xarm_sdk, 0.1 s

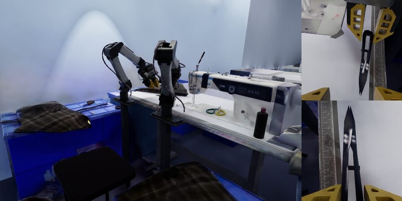R 169 -29 74, 5 58 -81, 100 -8 1, 19. L 184 84 117, 11 -84 -54, -99 -14 2, 39. Camera -728 -972 410, 61 74 -28, 77 -63 1
right.set_servo_cartesian([169.3, -29.1, 74.0, 179.6, -35.9, 85.5])
right.set_gripper_position(169)
left.set_servo_cartesian([184.4, 83.6, 117.3, 177.5, -57.6, -79.7])
left.set_gripper_position(357)

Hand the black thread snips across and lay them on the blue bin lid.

right.set_servo_cartesian([185.9, 9.8, 100.3, 179.9, -39.3, 90.5])
right.set_gripper_position(0)
left.set_gripper_position(365)
